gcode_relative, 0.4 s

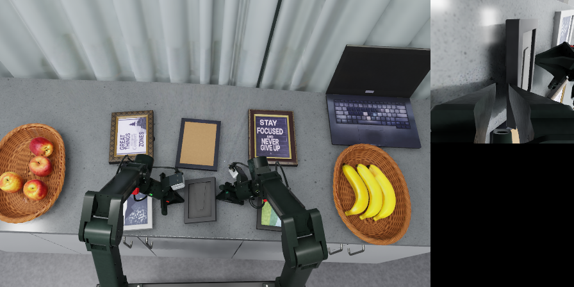R 308 -59 44, -2 72 -69, 2 69 72, 17. L 308 77 10, -16 -74 -65, 92 12 -36, 0. Camera -8 2 1135, 43 -4 -90, -1 -100 4

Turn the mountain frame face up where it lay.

T1 G91 G1 X4.4 Y10.8 Z9.3 A6.6 B0.2 C-1.8 S35.9
T2 G91 G1 X-0.4 Y9.5 Z-2.5 A2.5 B0.6 C0.4 S0.0
